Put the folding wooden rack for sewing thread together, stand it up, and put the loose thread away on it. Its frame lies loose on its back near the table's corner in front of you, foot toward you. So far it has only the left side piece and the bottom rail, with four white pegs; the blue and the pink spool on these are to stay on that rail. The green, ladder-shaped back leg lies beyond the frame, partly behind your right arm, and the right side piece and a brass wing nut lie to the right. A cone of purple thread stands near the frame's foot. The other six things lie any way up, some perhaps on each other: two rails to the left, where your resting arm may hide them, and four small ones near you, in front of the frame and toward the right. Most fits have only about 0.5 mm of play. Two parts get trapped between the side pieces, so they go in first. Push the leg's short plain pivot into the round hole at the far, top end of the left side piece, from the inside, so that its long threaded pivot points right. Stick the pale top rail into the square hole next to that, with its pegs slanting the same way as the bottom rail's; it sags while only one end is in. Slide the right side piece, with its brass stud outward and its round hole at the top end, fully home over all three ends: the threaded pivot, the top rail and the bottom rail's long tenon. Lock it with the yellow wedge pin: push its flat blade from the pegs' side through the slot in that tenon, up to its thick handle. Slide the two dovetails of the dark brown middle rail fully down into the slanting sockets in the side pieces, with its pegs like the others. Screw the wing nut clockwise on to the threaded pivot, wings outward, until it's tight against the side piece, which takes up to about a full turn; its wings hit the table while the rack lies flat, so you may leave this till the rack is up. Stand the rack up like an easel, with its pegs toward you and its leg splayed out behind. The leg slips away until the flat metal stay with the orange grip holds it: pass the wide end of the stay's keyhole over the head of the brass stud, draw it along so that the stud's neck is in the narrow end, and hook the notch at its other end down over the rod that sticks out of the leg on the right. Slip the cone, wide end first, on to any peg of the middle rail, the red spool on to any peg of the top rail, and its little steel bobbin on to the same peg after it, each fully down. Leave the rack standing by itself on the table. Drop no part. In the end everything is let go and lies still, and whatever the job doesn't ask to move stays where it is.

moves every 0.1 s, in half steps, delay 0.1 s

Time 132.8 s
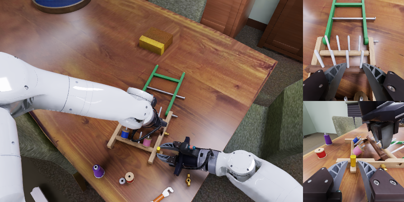C554 R506692332413536534537500593025e600621248 L500690363516590540593500463036e427577314

L494510489
L494512489
L494512489
L496508493
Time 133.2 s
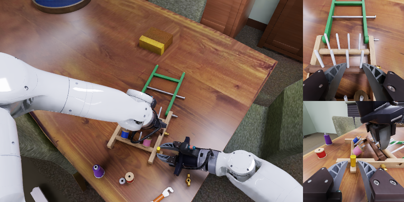C554 R506692332413536534537500593025e600621248 L500691362516590540593500463036e427577314

L496508493
L496508493
L496508493
L496508493
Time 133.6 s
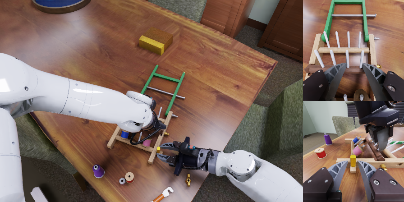C554 R506692332413536534537500593025e600621248 L499692361516590540593500463036e427577314

L496510493
L495510491
L494510489
L495510491
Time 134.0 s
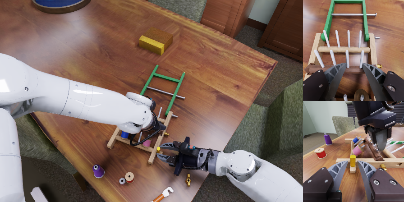C554 R506692332413536534537500593025e600621248 L499693361516590540593500463036e427578314

L495510491
L495510491
L496508493
L495508491
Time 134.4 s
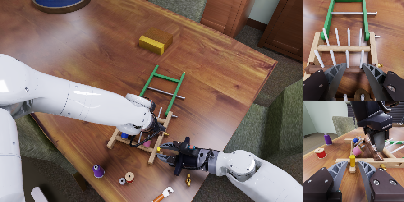C554 R506692332413536534537500593025e600621248 L499693360516590540593500463036e427578314

L496508493
L495510491
L495508491
L496508493
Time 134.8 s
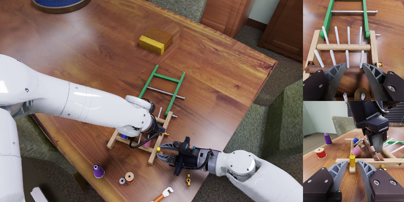C554 R506692332413536534537500593025e600621248 L498694359516590540593500463036e427578314

L496508493
L496508493
L496508493
L496506495
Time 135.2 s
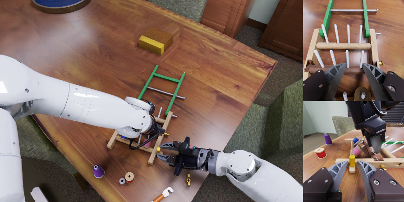C554 R506692332413536534537500593025e600621248 L498695358516590540593500463036e427579314

L496506495
L497504497
L497504497
L497504497
L497504497
L497502499
hold
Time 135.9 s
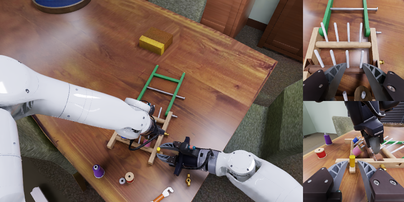C554 R506692332413536534537500593025e600621248 L498696358516590540593500463036e427579314

hold
L498500501501500502514
L498500501501500502510
L499500498500500500508
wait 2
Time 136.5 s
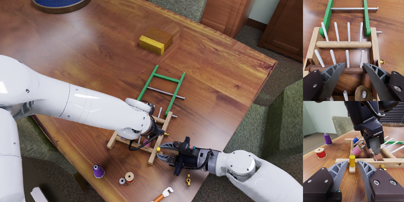C554 R506692332413536534537500593025e600621248 L498696358515591540593500463046e427579314

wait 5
R511494494e508496491
R534486487e518486479
R540484487e520484477
R523490494e512490486
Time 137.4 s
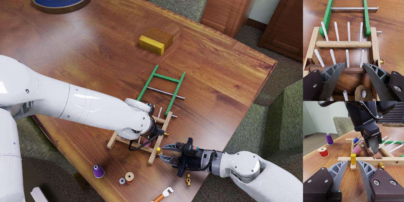C554 R510691330413537534537500593025e602620246 L498696358516591540593500463046e427579314

R506494498
R500496500
R501496502
R501496502
R501496502
hold
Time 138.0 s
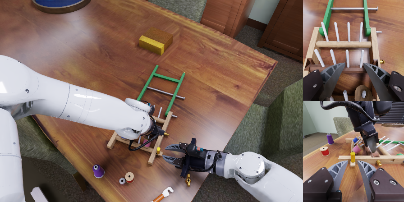C554 R512690330413537534537500593025e603619244 L498696358516590540593500463046e427579314

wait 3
R496486480506498487500
R491470461513498475500
R488470458512494473500
R490482463510494474500
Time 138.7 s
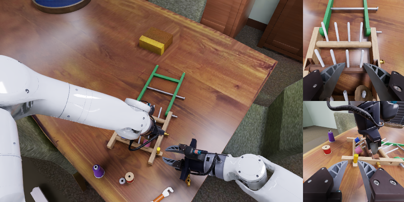C554 R511687326418545536536491593025e607614241 L498696358516590540593500463046e427579314

R493490473511496475500
R493490471510494478500
R493494471511492475500
R493494473510492478500
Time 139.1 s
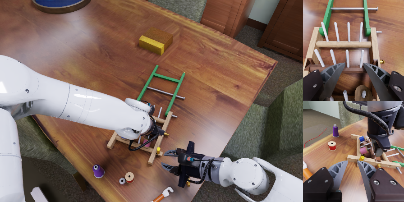C554 R510684320426556537529477593025e610609237 L498696358516590540593500463046e427579314

R492494469510490478500
R495496470508490474500
R493496471507490477500
R491498471507488477500
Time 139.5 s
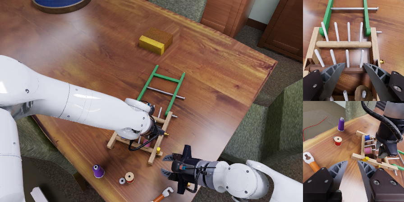C554 R509683315434566537519467593025e611606237 L498696358516590540593500463046e427579314

R492502469507488475500
R490500470505488477500
R490500470503486478500
R492502469504484473500
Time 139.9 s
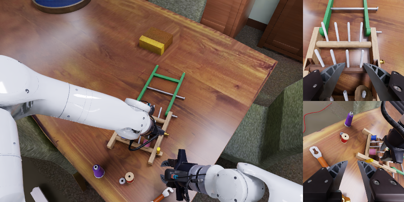C554 R508683310442574535507462592025e611603239 L498696358516590540593500463046e427579314

R492500475503486478500
R491502473501486477500
R495506472501484472500
R490504476501486479500
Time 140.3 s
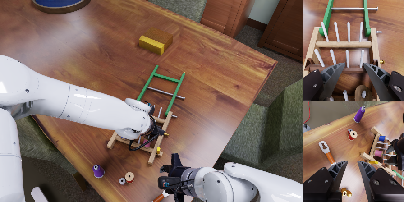C554 R508684304455584531489460591025e608600246 L498696358516590540593500463046e427579314

R493506477499486477500
R496508476497484472500
R494504481500486479500
R495504485498488480500
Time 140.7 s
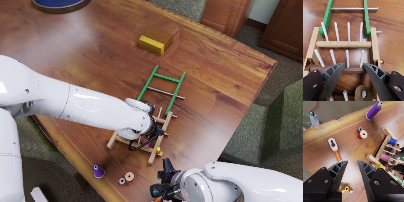C554 R507685300467591526474465590025e603596256 L498696358516590540593500463046e427579314

R498510482496488476500
R495508485497486478500
R497508484497488478500e450464552
R501508489497490478500e445462551
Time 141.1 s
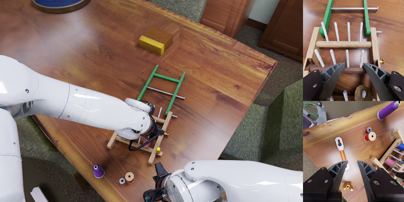C554 R506686296479595521462472588025e595592266 L498696358516590540593500463046e427579314

R499508490497490478500
R502508493496492482500
R499508492498492486500
R502508493497494484500
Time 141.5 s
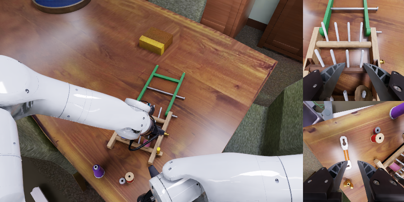C554 R505687294490598518453480586025e585586274 L498696358516590540593500463046e427579314

R501508491495494485500e452470526
R501506496496494487500e455468523
R502506499500494487500
R501506497499496490500
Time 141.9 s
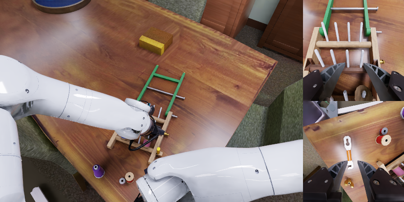C554 R505689292499599515448487584025e577581278 L498696358516590540593500463046e427579314

R503506495497496490500
R501506497498496492500e468476511
R501506497498496492500e465474509
R505504503501498491500
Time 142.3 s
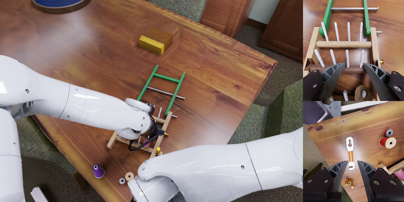C554 R505689291504599513445491583025e571578281 L498696358516590540593500463046e427579314

R504506499499498492500
R503506495498498492500
R501506497498498492500e465476507
R501506497498496492500e460472507
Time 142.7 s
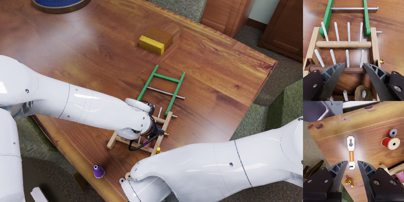C554 R505690291508599513444494582025e567577282 L498696358516590540593500463046e427579314

R503504503501496491500
R504506501499498492500
R503506497498498492500
R502504499e475482502
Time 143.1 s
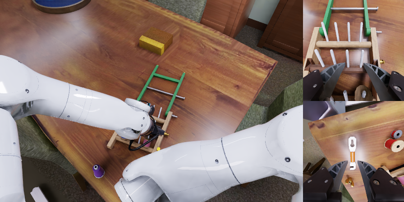C554 R505691290513598511442499581025e560573283 L498696358516590540593500463046e427579314

Re485484499
R504500505
R503502503
R503502503
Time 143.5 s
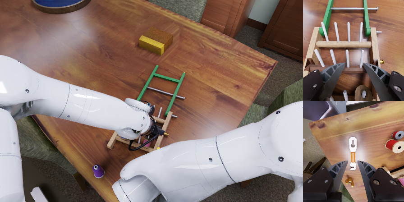C554 R505691289514598511441500581025e557571283 L498696358516590540593500463046e427579314

hold
hold
hold
R503520503e499514504
R507558508e495542512
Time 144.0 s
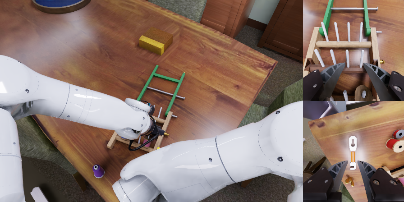C554 R505692290515598511441500581025e557572284 L498696358516590540593500463046e427579314

R510570505e494550513
R508540498e496528506
R503512497
hold
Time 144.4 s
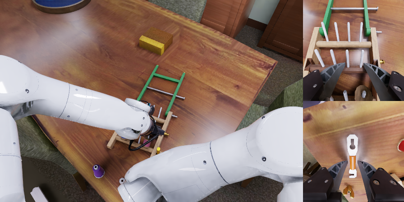C554 R507701291515598511441500581025e556578285 L498696358516590540593500463046e427579314

hold
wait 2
R500500500500500500474
R500500500500500500475
R500500500500500500486
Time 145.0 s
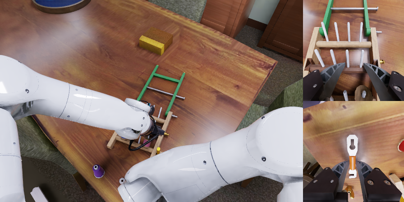C554 R507701291515598511441500581014e556578285 L498696358516590540593500463046e427579314

R500500500500500500486
R500500500500500500486
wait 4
L494474489
L491446478
L460434507487500506478
L435434538472500511478
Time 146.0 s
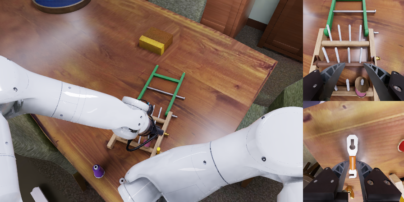C554 R507701291515598511441500581014e556578285 L497691355515591539593500463046e424576312

L423428567471494509488
L423428567473494509500
L453458545485496507500
L487484523
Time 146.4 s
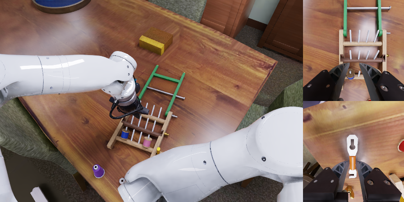C554 R507701291515598511441500581014e556578285 L481677364507598517593500463024e419569309

hold
hold
hold
L495510504e501502502
L483530514e508502504
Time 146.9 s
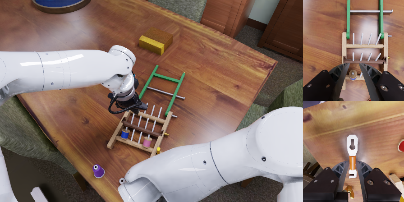C554 R507701291515598511441500581014e556578285 L480677365506598517593500463024e420569309

L468552523499498498500e513504506
L452560528e515504508
L450554527501500502500e517504507
L464534518e513504506
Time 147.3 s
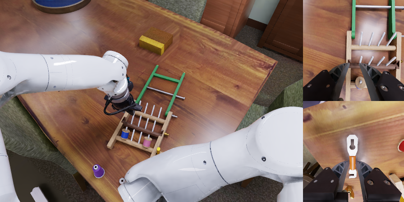C554 R507701291515598511441500581014e556578285 L474686370508598517593499464024e423570310

L483514507e505502503
L497504503
hold
hold
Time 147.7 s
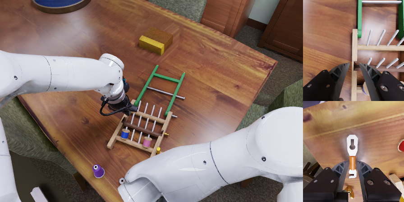C554 R507701291515598511441500581014e556578285 L471689371507598517593500464024e424570311

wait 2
R500474500
R500450500
R499448523512496511490
R503460541524490522490e551456475
R508468544529488524490e560460470
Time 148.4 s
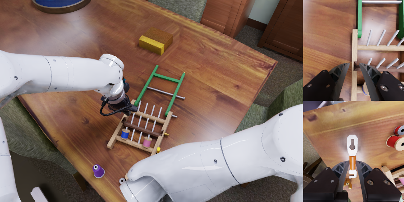C554 R506694294509598517439492579014e561572283 L471689371507598517593500464024e424570311

R516470541528490520490
R513470540526490521490
R513470540526488523490
R513470540526488523490
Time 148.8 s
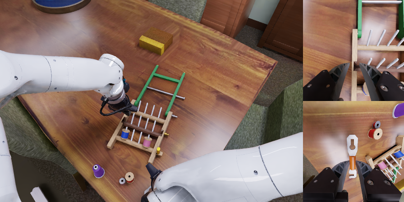C554 R507687304490592537436466569014e574567276 L471689371507598517593500464024e424570311

R515472539524490522490e552484460
R516472541524490522490e546488462
R516470543526490523490
R516472541526492523490
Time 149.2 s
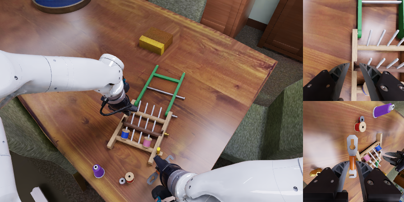C554 R508681313470580552438442554014e585566269 L471689371507598517593500464024e424570311

R517474541526492521490
R516476541526490521490
R516476543524490524490
R519476544524492524490
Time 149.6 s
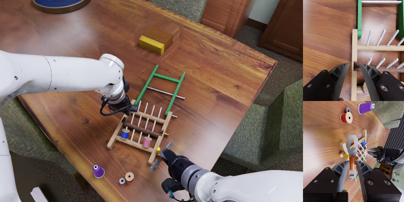C554 R509674322453562563446423535014e594569262 L471689371507598517593500464024e424570311

R519476546526492523490
R517478545526490521490
R517478545526490521490
R515474546526490523490
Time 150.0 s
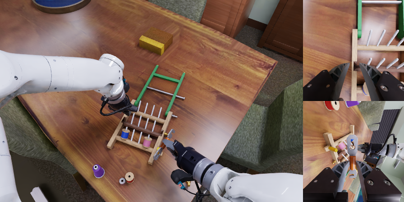C554 R511668330440542568457411517014e599575259 L471689371507598517593500464024e424570311

R515476546524492524490
R514472548526490523490
R511472547528490522490
R511474547528490522490
